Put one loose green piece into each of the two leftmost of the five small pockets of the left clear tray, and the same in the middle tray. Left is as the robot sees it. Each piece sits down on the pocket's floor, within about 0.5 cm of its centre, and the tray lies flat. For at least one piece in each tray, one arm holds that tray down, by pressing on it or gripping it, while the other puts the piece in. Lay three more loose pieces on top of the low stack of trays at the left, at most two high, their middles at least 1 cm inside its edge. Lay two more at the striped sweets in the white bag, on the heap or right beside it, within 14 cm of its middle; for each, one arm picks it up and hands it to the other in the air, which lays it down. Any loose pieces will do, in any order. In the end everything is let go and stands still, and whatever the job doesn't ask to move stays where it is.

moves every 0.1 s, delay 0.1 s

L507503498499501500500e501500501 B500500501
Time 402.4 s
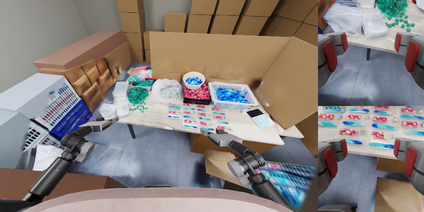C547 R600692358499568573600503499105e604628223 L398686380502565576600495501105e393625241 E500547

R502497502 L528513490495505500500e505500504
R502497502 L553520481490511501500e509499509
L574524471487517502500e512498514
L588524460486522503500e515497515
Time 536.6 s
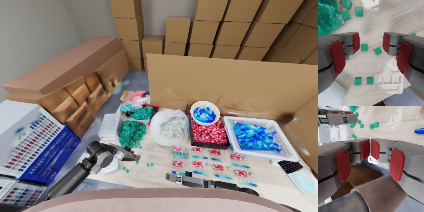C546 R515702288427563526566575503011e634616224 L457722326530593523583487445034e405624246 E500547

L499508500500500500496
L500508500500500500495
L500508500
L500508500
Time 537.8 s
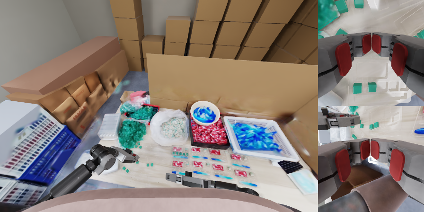C546 R515702288427563526566575503011e634616224 L456730326530593523583486446011e405623247 E500547

L505500502
L507500503
L509500503
L509500503
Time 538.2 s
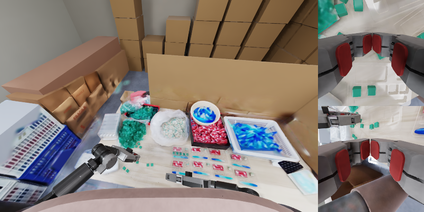C546 R515702288427563526566575503011e634616224 L458730328530593523583487446011e406623248 E500547

L508500503
L508500503
L505498502
L502496500
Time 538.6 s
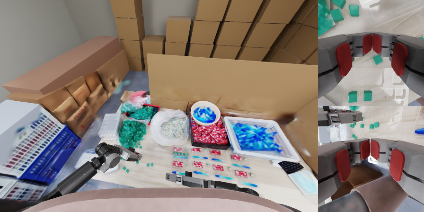C546 R515702288427563526566575503011e634616224 L462730329530593523583487446011e409622250 E500547

L500491499
L500487500
L499490501500500501540
L499494501501500503540
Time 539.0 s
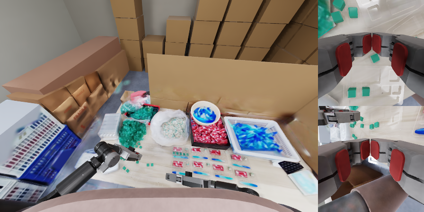C546 R515702288427563526566575503011e634616224 L462727328530593522583487446025e409623250 E500547

L498493502501499505540
L497491502501498506540
L497489503502498506538
L498490502501498506520
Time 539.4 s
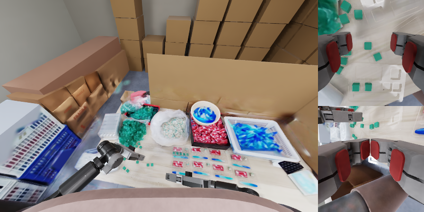C546 R515702288427563526566575503011e634616224 L460723329522594524585494447095e412622249 E500547

L498492501501498505505
L499494501501499503500e498500504
L500497500e495500505
hold
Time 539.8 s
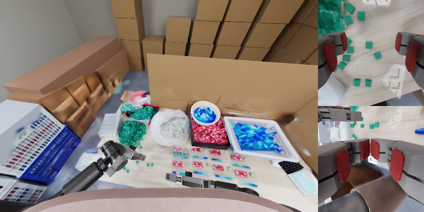C546 R515702288427563526566575503011e634616224 L460721329516595526586499450106e415622250 E500547

hold
hold
L500503502500500500460
L500507502500500500460
L500508502500500500479
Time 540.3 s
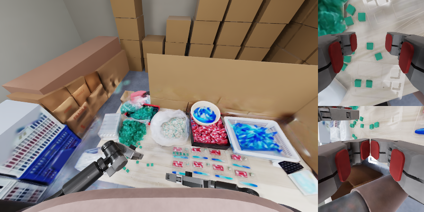C546 R515702288427563526566575503011e634616224 L460721330516595526586500449064e414622250 E500547

L499508502500500500484
L499508502500499500513
L499508502
L500508501e494499507
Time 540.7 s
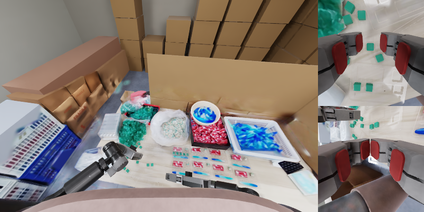C546 R515702288427563526566575503011e634616224 L460725330515595526586500449041e414622251 E500547

L500508501500500500506e494499507
L499508501
L500508501
L500508501
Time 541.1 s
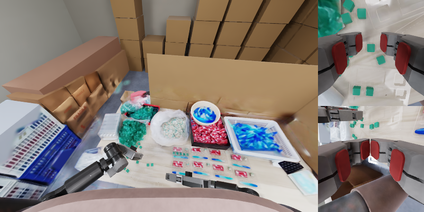C546 R515702288427563526566575503011e634616224 L460728331515595526586500450042e412621253 E500547

L500507501500500501505
L500506500500500501496
L500504500500500500493
L500503500
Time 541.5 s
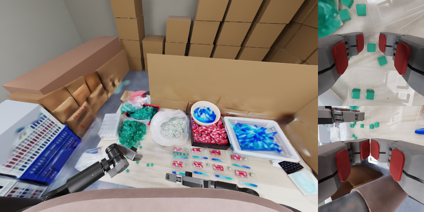C546 R515702288427563526566575503011e634616224 L459731331515595526586501450035e413621254 E500547

L500502501
Le495500504
L500501500500500500493e494500503
L499501500500500500492
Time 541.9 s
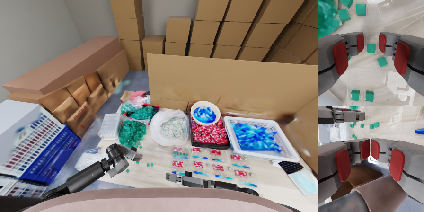C546 R515702288427563526566575503011e634616224 L460732331515595526587500450031e412621255 E500547

hold
L500501500
L500501500500500500496
L500501500500500500491
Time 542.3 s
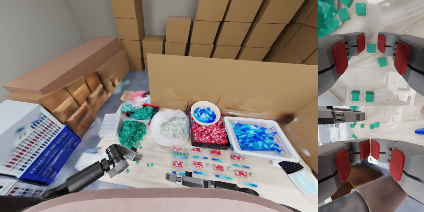C546 R515702288427563526566575503011e634616224 L459732331515595526587500450025e411621255 E500547

hold
hold
L500499500
hold
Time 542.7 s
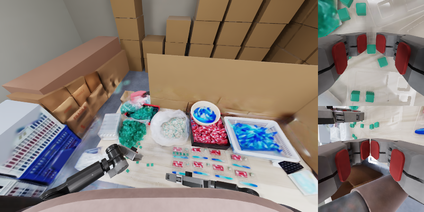C546 R515702288427563526566575503011e634616224 L459732331515595526587500450019e411621255 E500547

L500498500
L500492500
L500487500
L503483497497496494500
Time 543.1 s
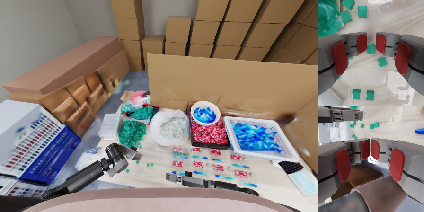C546 R515702288427563526566575503011e634616224 L459730332515595526587500451019e411621255 E500547

L505480494493491489500
L503483495492489488500
L503486497493489487500
L500493499496493493500
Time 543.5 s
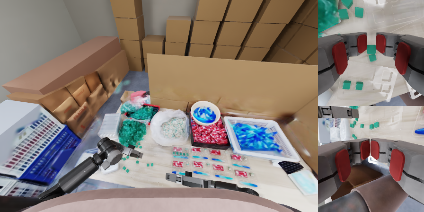C546 R515702288427563526566575503011e634616224 L462723329527594520591482462019e409621254 E500547

L499498500
hold
hold
hold
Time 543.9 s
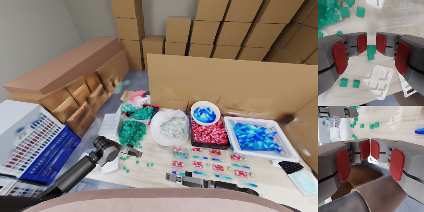C546 R515702288427563526566575503011e634616224 L461722329529594519592478467019e407622253 E500547

L503499493498498497500e498501496
L513497478492490489500e497504487
L522491464486482480500e497506476
L525482462484478475500e497506469
L521473470485478475500e497505468
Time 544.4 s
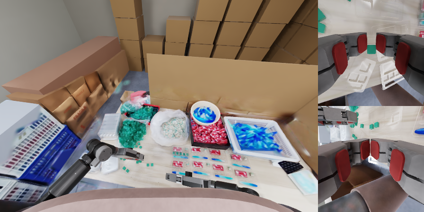C546 R515702288427563526566575503011e634616224 L469718318546588513589455488019e406623247 E500547

L513472482489482480500e497503473
L506480491494488487500e498501482
L501493496497495495500e500500492
hold
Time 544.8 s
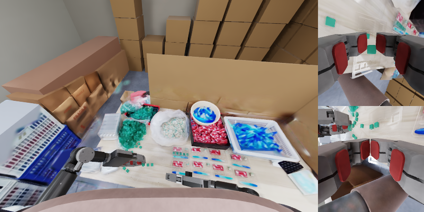C546 R515702288427563526566575503011e634616224 L474709312564575514574434514019e405624237 E500547

hold
hold
hold
R500500500500500500540
R500500500500500500540
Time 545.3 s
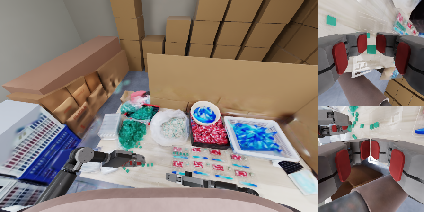C546 R515702288427563526566575503024e634616224 L474709311564575514574434515019e405624237 E500547

R500499500500500500540
R500499500500500500540
R500499500500500500538
R500499500500500500520
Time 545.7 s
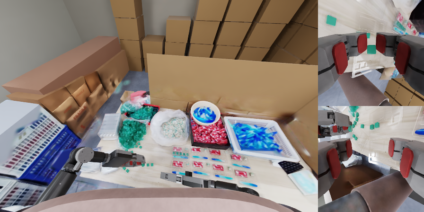C546 R515701288427563526566575503092e634616224 L474709311564575514574434515019e405624237 E500547

R500499500500500500506e496501495
Re496501494
hold
hold
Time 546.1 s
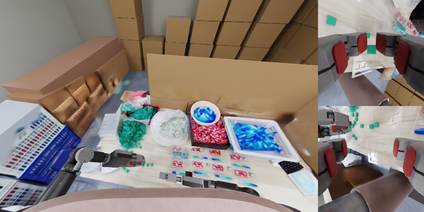C546 R515701288427563526566575503106e633616223 L474709311564575514574434515019e405624237 E500547

hold
hold
hold
R497503502e494503498
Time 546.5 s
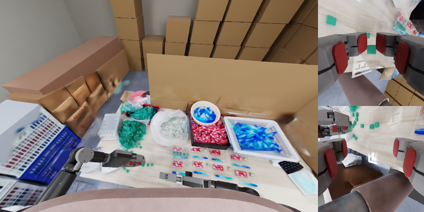C546 R515701288427563526566575503106e632617223 L474709311564575514574434515019e405624237 E500547

R488510506500501499500e482509498
R476517511500503499500e468515500
R463519515e454518503
R450518515e444518507
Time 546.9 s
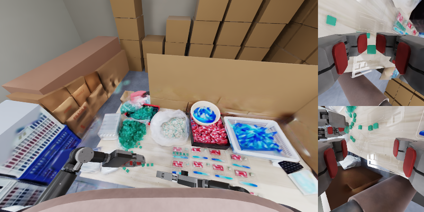C546 R508707291428564528567574502106e623621223 L474709311564575514574434515019e405624237 E500547

R440511516e439514512
R435503514e439508514
R439495510500499501500e446502514
R449491506500498501500e457499513
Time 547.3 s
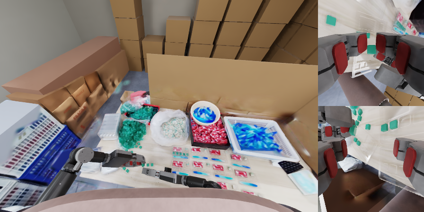C546 R484712297428564528567574502106e600626227 L474709311564575514574434515019e405624237 E500547

R468492504e474498508
R488496502e490499503
R497499500
hold
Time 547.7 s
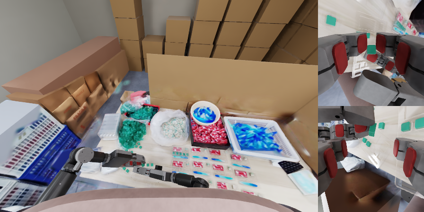C546 R473709298427563527566575503106e589625231 L474709311564575514574434515019e405624237 E500547

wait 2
R499500505e501500507
R497499514e499500516
R497498516e497499516
R499499508e498499507
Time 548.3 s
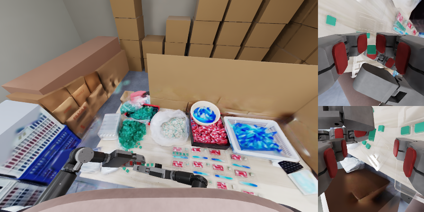C546 R472709302427563527566575503106e589625234 L474709311564575514574434515019e405624237 E500547

R499500502
hold
hold
hold
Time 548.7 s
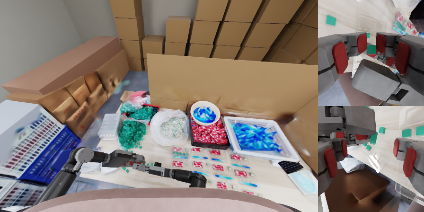C546 R471709303427563526566575503106e588625235 L474709311564575514574434515019e405624237 E500547

hold
R501500500e503500503
R502501501e503500503
R502502500e501500501
R501501500e501500501
hold
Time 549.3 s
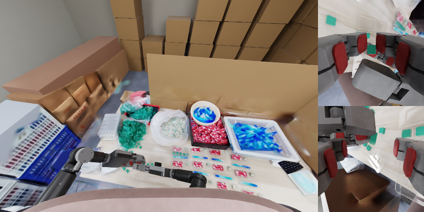C546 R472709303427563527566575503106e589625236 L474709311564575514574434515019e405624237 E500547

hold
hold
hold
hold
hold
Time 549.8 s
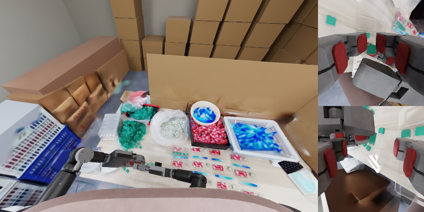C546 R472709303427563527566575503106e589625236 L474709311564575514574434515019e405624237 E500547

hold
R499499498e501500500
R496498493e497500494
R495498493e494499491
R497499496e496499495
